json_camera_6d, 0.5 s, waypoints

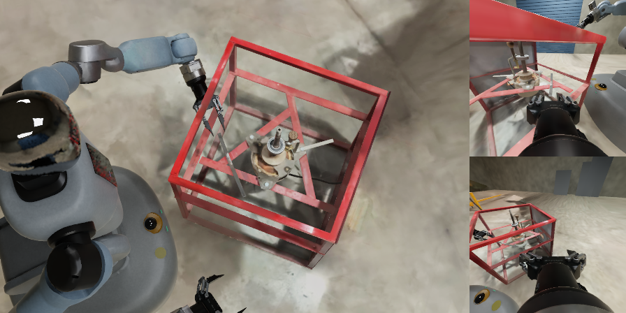R 1 361 1568, 67 -25 70, 57 77 -28, 104. L -55 -85 1954, 39 91 11, -90 41 -14, 40. Camera 2172, 0 -33 -95
{"right": {"position": [0.001, 0.361, 1.568], "rotation": [0.467, -0.588, -0.660, 0.573, 0.770, -0.281], "gripper": 0.104}, "left": {"position": [-0.055, -0.085, 1.954], "rotation": [0.168, 0.044, -0.985, -0.904, 0.405, -0.136], "gripper": 0.040}}

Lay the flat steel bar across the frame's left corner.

{"right": {"position": [0.001, 0.361, 1.568], "rotation": [0.467, -0.588, -0.660, 0.573, 0.770, -0.281], "gripper": 0.104}, "left": {"position": [-0.055, -0.079, 1.958], "rotation": [0.164, 0.055, -0.985, -0.912, 0.390, -0.130], "gripper": 0.039}}
